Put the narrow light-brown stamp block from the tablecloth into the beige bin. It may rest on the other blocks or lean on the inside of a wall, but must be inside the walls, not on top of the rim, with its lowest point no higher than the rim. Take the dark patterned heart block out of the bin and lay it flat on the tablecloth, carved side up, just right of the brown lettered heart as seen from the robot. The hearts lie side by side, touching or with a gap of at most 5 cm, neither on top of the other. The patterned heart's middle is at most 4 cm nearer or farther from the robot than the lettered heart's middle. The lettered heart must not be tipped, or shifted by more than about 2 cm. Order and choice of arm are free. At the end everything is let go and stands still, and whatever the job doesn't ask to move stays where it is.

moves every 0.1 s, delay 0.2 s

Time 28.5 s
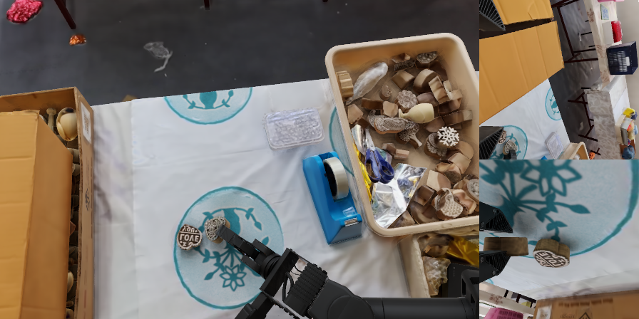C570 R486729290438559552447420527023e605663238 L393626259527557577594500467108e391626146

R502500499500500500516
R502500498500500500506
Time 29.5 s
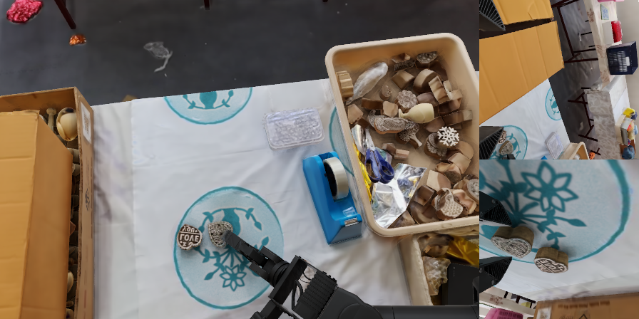C570 R491729286438559552447420527041e609661236 L393626259527557577594500467108e391626146

R507490495
R506484494
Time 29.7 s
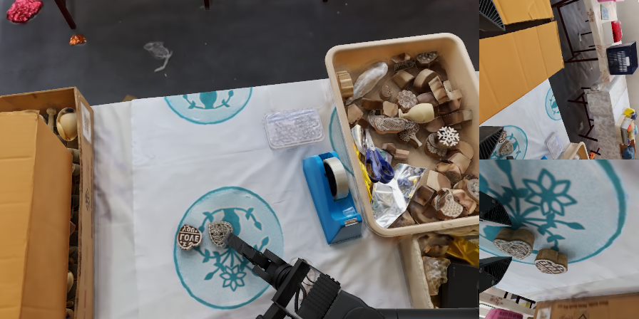C570 R493728285438559552447420527041e611660235 L393626259527557577594500467108e391626146

R505475495503499503500
R504469496506499506500
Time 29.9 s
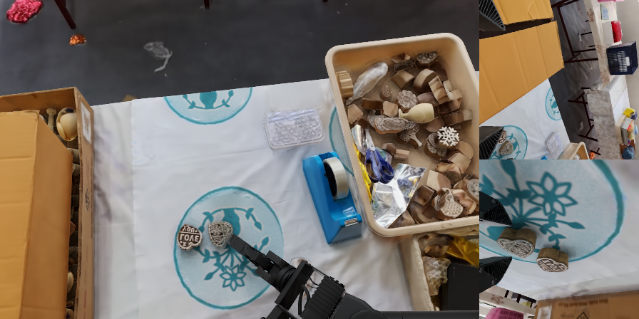C570 R494725284438559552447420527041e613659234 L393626259527557577594500467108e391626146

R504466496507499508500
R503464496506499509500
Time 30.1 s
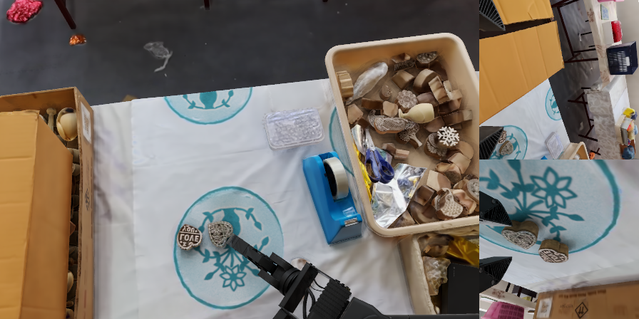C570 R494720283435555553450417524041e614657233 L393626259527557577594500467108e391626146

R503479499504500505500
R501493501
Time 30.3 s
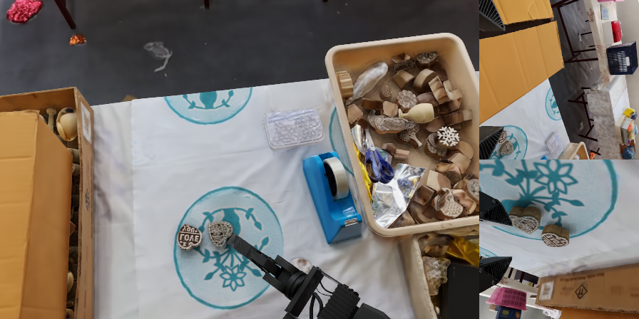C570 R494713282431548555455413520041e617655231 L393626259527557577594500467108e391626146

hold
hold
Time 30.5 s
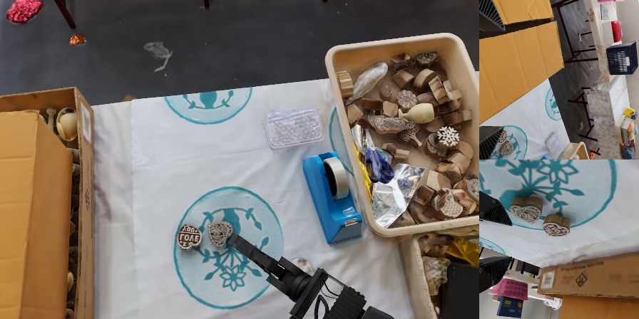C570 R495710282430545556458411518041e619653230 L393626259527557577594500467108e391626146

hold
hold
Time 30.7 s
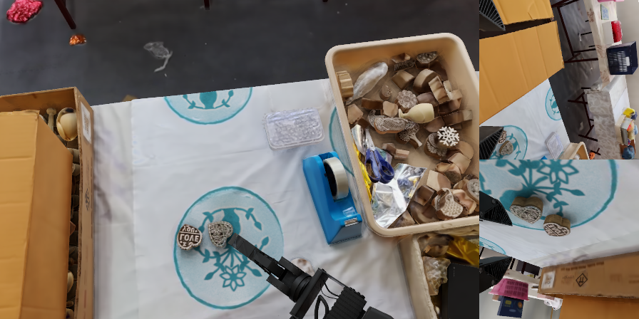C570 R495710282430545556458411518041e619653230 L393626259527557577594500467108e391626146

hold
hold
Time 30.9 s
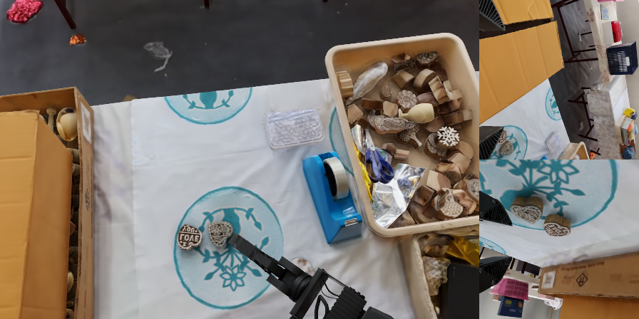C570 R495710282430545556458411518041e619653230 L393626259527557577594500467108e391626146

hold
hold
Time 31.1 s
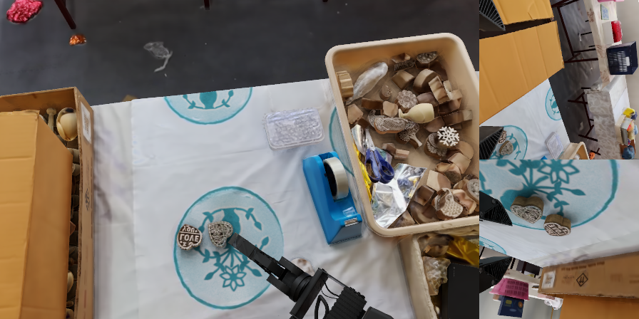C570 R495710282430545556458411518041e619654230 L393626259527557577594500467108e391626146

hold
hold
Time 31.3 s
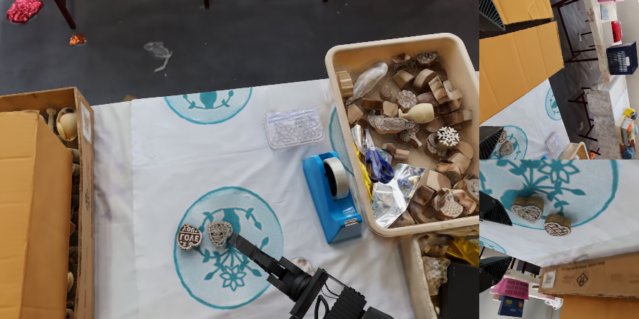C570 R495710282430545556458411518041e619653230 L393626259527557577594500467108e391626146

hold
hold
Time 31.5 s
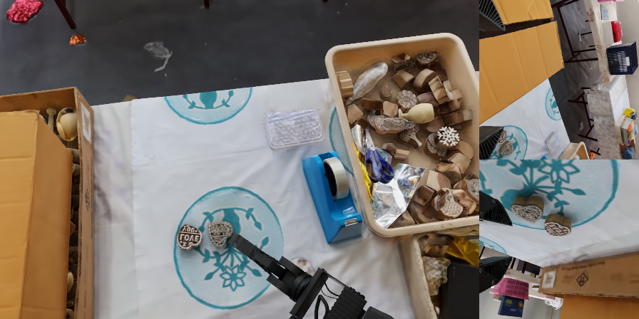C570 R495710282430545556458411518041e619654230 L393626259527557577594500467108e391626146

hold
hold
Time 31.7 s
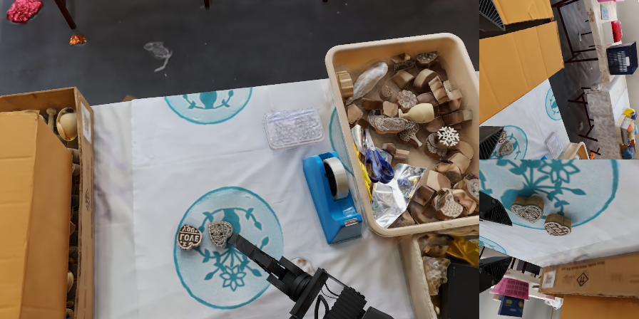C570 R495710282430545556458411518041e619654230 L393626259527557577594500467108e391626146

done
